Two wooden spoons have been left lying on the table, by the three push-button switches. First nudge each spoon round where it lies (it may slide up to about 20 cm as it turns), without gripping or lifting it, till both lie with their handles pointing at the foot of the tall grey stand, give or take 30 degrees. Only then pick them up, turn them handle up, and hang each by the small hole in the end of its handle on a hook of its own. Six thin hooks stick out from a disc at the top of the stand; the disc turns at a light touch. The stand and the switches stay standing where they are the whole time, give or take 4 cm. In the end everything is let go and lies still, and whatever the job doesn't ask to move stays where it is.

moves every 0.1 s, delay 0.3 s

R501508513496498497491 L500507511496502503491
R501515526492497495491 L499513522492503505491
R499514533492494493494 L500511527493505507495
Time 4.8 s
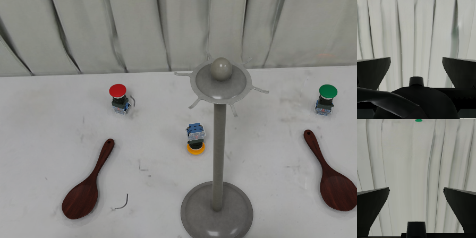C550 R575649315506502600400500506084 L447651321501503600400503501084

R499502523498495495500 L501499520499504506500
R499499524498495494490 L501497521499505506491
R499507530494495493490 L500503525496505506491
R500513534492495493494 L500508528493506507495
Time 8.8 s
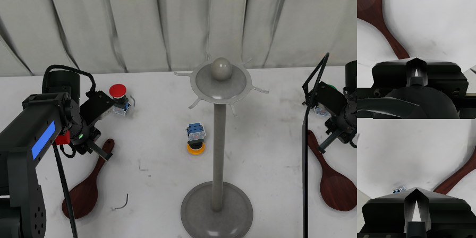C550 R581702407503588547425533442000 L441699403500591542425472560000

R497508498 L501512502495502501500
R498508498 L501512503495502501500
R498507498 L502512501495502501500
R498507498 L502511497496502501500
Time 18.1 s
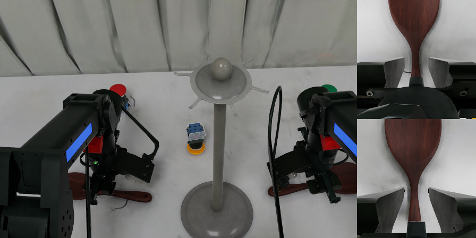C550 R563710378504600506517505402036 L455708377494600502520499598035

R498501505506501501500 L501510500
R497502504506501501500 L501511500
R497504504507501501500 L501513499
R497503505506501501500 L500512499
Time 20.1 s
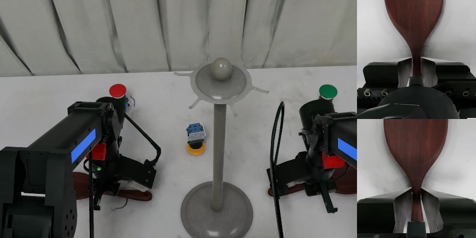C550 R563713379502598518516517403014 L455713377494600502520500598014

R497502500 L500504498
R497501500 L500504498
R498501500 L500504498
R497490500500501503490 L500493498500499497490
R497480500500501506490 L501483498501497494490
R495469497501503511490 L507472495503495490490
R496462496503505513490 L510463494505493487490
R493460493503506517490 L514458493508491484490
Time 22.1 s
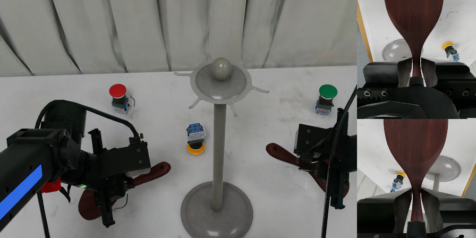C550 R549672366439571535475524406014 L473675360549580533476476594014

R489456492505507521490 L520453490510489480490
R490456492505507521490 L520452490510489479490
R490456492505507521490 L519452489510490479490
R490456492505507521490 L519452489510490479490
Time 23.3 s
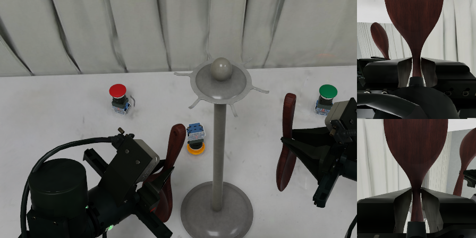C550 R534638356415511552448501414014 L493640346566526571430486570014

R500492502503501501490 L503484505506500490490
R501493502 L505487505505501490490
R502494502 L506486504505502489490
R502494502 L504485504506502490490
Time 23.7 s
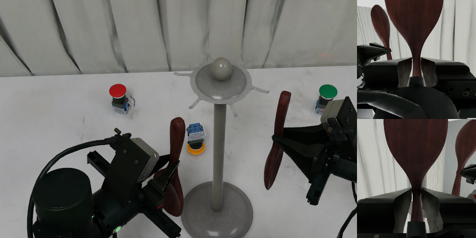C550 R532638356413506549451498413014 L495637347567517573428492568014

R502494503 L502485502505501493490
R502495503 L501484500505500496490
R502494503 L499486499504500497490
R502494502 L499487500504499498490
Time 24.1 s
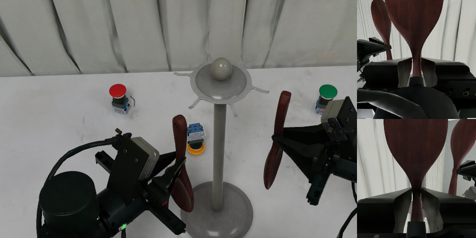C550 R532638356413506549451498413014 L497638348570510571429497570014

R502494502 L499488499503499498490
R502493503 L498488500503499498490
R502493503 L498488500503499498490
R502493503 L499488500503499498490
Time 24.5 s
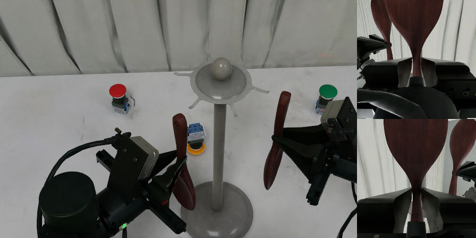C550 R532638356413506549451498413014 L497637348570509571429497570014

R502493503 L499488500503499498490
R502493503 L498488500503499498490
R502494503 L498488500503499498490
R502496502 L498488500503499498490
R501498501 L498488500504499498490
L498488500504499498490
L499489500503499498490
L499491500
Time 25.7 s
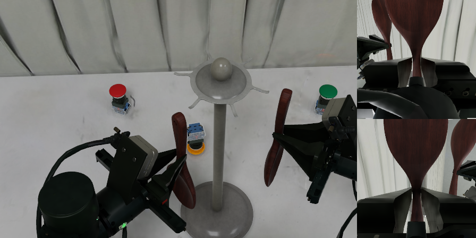C550 R532636356413505550450500413014 L497636348570508571429497570014

L499492500
L499492500
L498492500
L498492500
L498491500
R498500502 L500491502
R496500503 L502491504
R494500503499500500490 L503491506
R492500503 L503491506502499498490
R495500503 L501491504
R497501502 L500490502502499498490
L499490501503499499490
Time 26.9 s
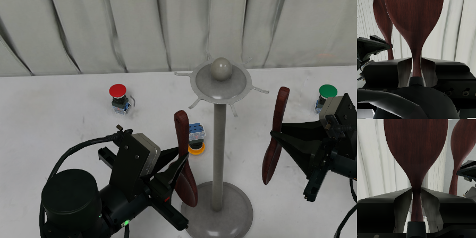C550 R531636357414506550450500414014 L498636349570508571429497570014

L500490501503499499490
L499491501
L499491500
L499491501
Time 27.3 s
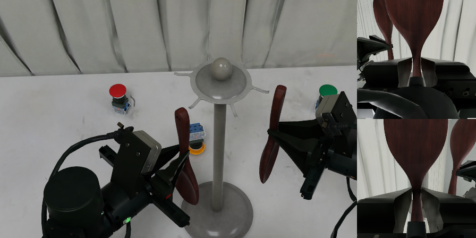C550 R530636358414506550450499414014 L499636350570508571429498570014

L499492501
L499491501
L499491501
L499491500
L499491501
L499491501
L500491501
L500491501
L500491501
L500491501
L500492501
L500493500
L499493500
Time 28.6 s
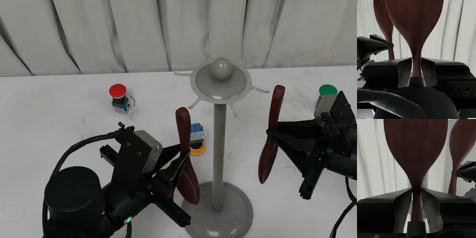C550 R530636358414506550450499413014 L499636350570507571429498570014

L499494500
L499494500
L499494501
L499494501
L499494500
L499494500
L499494501
L499494501
L499494500
L498493500
L498493501
L499493500
L499494500
L499494500
L499494500
L499494500
L498494501
L498494501
L499494500
L499494500
L499494500
L499494500
L499494500
L498493501
L498493501
L499494500
L499495500
L499496500
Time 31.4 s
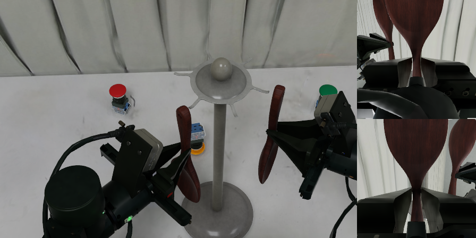C550 R530636358414506550450499413014 L499635350570507571429497570014

L499497500
L499496500
L499496500
L499496500
L499496500
L499496500
L499497500
L499497500
L500497500
L500497500
L499497501
R498500500 L499497502
R497500501 L501497503
R496500501 L501498503
R497500501 L501499503
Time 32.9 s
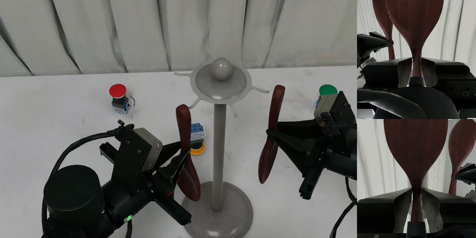C550 R530636358414506550450499413014 L499634350570506571429497570014

R497500501 L502499503
R497500502 L502498503
R496499502 L502498503
R498499501 L502498502
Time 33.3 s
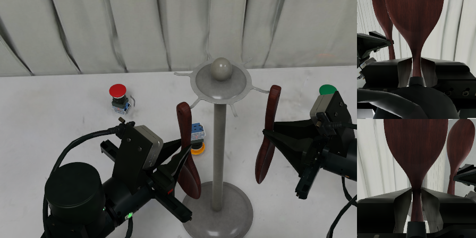C550 R528637358414506550450499413014 L499634351570506572429497570014

L501498501
L500498501
L500498501
L500498501
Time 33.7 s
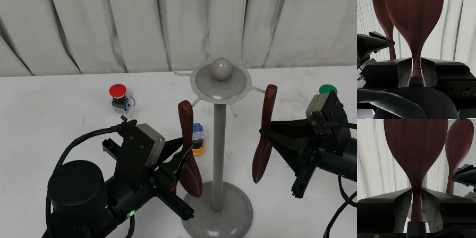C550 R527637358413506550450499413014 L500634352569506572428497570014

L500498500
L500498500
L500498501
L500498500
L500498500
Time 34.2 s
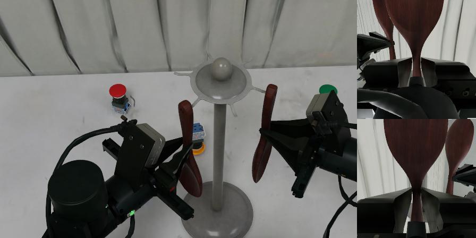C550 R527637358414506550450499413014 L500634352569506572428497570014

L500498500
L500498500
L500498500
R498500501 L502498502
R495501502500501501490 L505499503500500499490
R493501502 L506500505
R492500502 L505499505
R493501502 L504499505
R493500502 L505499505
R496499501 L503499503
R498500500 L501499502
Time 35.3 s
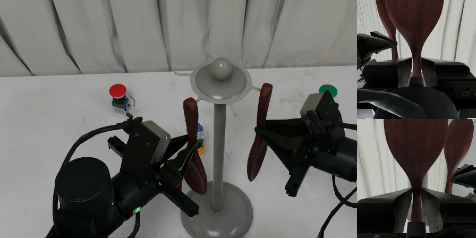C550 R525637359414505551449499414014 L502634353570506572428497570014

hold
hold
R499500500500500500507 L500500501500501500506
R499501500
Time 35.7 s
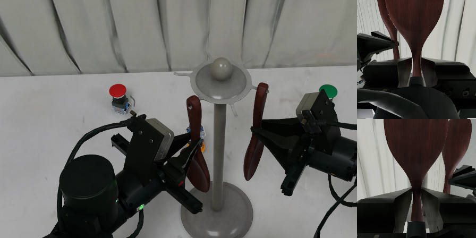C550 R524637360414505551449499414014 L503634354570506572428497570014

R499501500500500500517 L500500500500500500516
R499501500500500500517 L501500499500500500516
R500502499499500500522 L500501500500500500522
R500502499499500500513 L499501499500500500513
R506501495499500499509 L493502493499500500509
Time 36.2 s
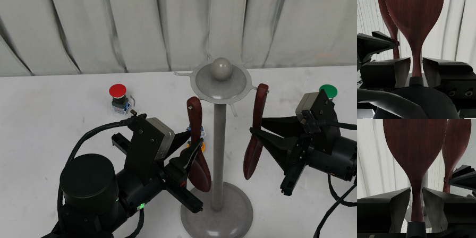C550 R524637360414505551449499414029 L503634354570505571429497570028

R513501491 L487502487
R519501489500502500505 L479502483499497500508
R520502488499503500500 L474504482498495500507
R520501489500506500509 L471504484498491500513
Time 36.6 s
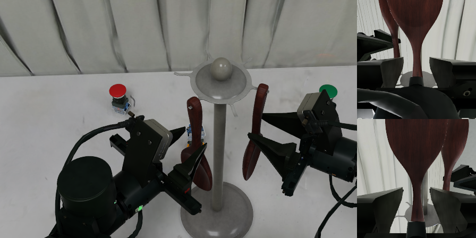C550 R527636359415505552447499415043 L501633352569504572428497569043

R518500491500508500508 L472505488498489500510
R515501495500508500500 L475505491498489500506
R514501497500507500500 L479505493498491499500
R509501498500505500500 L487505495498494500500
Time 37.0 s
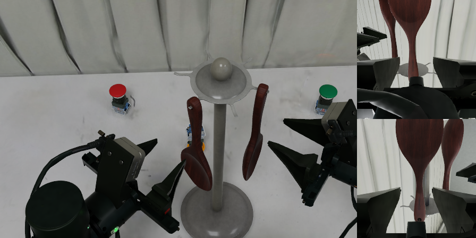C550 R534637355419505558442499419053 L491633346562503578422497562058

R509501497500505500507 L494505498498497500500
R510501497500506500507 L498505500
R511501497500506500500 L499505499
R510501498500505500500 L499504499
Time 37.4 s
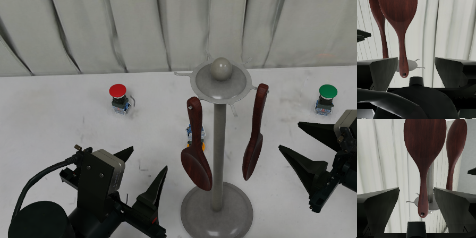C550 R538637354423505564436500423056 L485633344555503583417498555059

R509501498500505500500 L500504499
R508501497500505500500 L499504500
R508501497500505500500 L499503500
R507501498499503500500 L500503499
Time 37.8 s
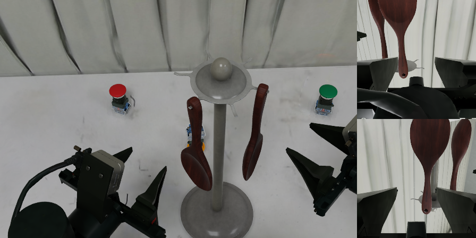C550 R541637353428505569431500428060 L485633344555503583417498555059

R504501499 L500503499
R502502499 L500503499
L499503500
L499504500
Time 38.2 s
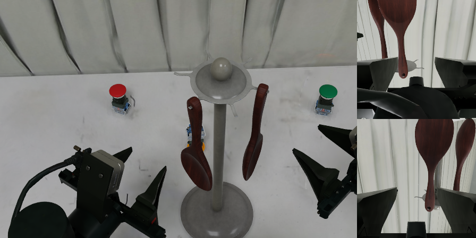C550 R543636352431505572428500431060 L485633344555503583417498555059

L500503499
L500503499
L500503499
L499503499
L499503500
L500504499
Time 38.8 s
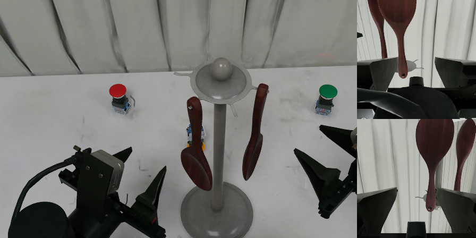C550 R544637352431505572428500431060 L485633344555503583417498555059

L500503499
L500503499
L499503499
L499503500
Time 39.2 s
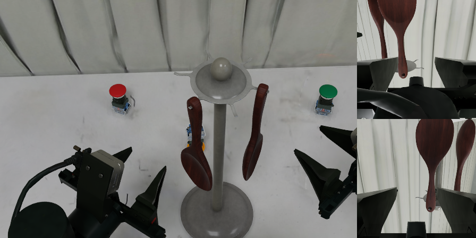C550 R544637352431505572428500431060 L485633344555503583417498555059

L500504499
L500504499
L500503500
L499503500
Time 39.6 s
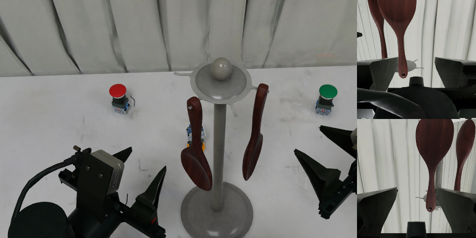C550 R544637352431505572428500431060 L485633344555503583417498555059

L500503500
L500503499
L500503499
L500503500
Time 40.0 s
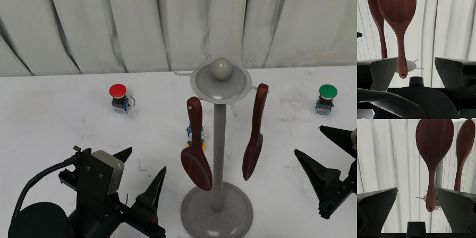C550 R544637352431505572428499431060 L485633344555503583417498555059

L499503500
done
